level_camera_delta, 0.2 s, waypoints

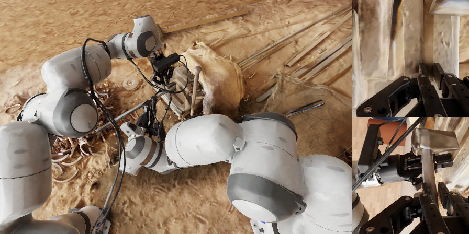R -101 704 408, 23 10 97, 10 99 -13, 19. L -49 774 536, 24 91 -33, -80 0 -60, 16. Camera 844, 0 91 41, 100 0 0

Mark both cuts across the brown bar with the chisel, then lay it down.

R505497482497501498482 L500500500500500500513
